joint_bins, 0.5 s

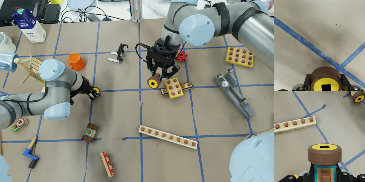R joints 99 -65 83 -88 -72 -143, 519 -75 167, -39 26 -88, 53 85 2, 32. L joints -86 -109 -122 -29 78 -127, 532 217 32, 16 -20 -97, 77 63 -1, 52. Camera 177 -20 802, 42 4 -91, -2 -100 -5

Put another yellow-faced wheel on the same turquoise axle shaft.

128 128 128 128 128 128 2 128 160 151 73 128 128 34
